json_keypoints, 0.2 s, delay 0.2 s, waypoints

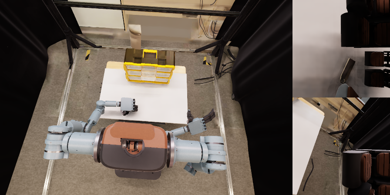R 280 -418 234, 78 1 -63, -1 100 0, 145, tips -79 -43 124, -125 -204 91, -101 -217 86, -14 -82 62, 5 -92 53. L 322 91 22, 4 11 -99, 44 -89 -8, 24, tips -72 81 102, -71 113 107, -49 124 107, -12 82 61, 8 92 53. Camera -25 -41 1327, 34 1 -94, 7 -100 2
{"right": {"points": [187.3, -419.4, 310.0, 281.5, -500.7, 234.4, 279.3, -336.0, 234.1], "thumb": [-78.6, -42.8, 123.6], "index": [-125.4, -203.7, 91.4], "middle": [-100.6, -217.3, 86.0], "ring": [-14.2, -81.7, 61.6], "little": [5.5, -91.9, 52.8]}, "left": {"points": [317.2, 78.2, 141.5, 331.3, 71.5, 20.4, 311.9, 111.1, 24.1], "thumb": [-72.3, 81.0, 101.6], "index": [-71.4, 113.1, 107.3], "middle": [-48.8, 124.3, 107.0], "ring": [-12.0, 82.2, 60.7], "little": [8.3, 91.8, 53.0]}}

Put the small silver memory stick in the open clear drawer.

{"right": {"points": [187.3, -419.5, 310.0, 281.6, -500.8, 234.5, 279.3, -336.1, 234.1]}, "left": {"points": [326.9, 105.3, 135.3, 340.9, 98.8, 14.3, 321.8, 137.9, 17.9], "thumb": [-72.2, 81.0, 101.6], "index": [-71.3, 112.9, 107.2], "middle": [-48.8, 124.2, 107.0], "ring": [-12.1, 82.3, 61.0], "little": [8.3, 91.7, 52.8]}}
